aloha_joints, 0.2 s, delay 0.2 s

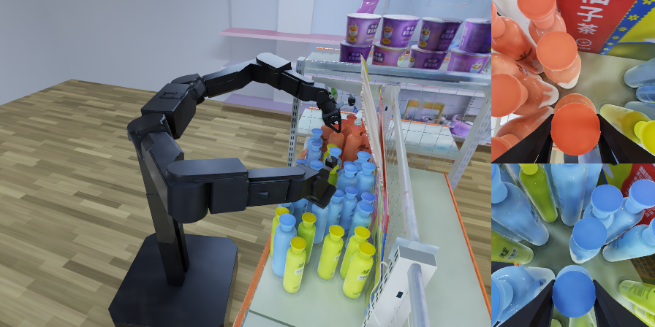R joints -102 55 109 -81 -94 27 43, 650 -268 185, 38 48 -79, 78 -62 0, 38. L joints 101 -27 -102 76 105 43 -52, 751 161 212, 53 -4 -85, -8 -100 0, 43. Torso joints 40. Base. Camera 502 -959 770, -10 82 -56, 99 12 0
[1.760, -0.467, -1.782, 1.319, 1.834, 0.745, -0.913, 0.43, -1.775, 0.967, 1.897, -1.413, -1.634, 0.478, 0.753, 0.38, 0.040, 0.000, 0.000, 0.000]

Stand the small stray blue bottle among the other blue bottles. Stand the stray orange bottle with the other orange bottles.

[1.738, -0.470, -1.784, 1.337, 1.835, 0.745, -0.901, 0.00, -1.758, 0.971, 1.903, -1.422, -1.623, 0.475, 0.742, 0.00, 0.040, 0.000, 0.000, 0.000]
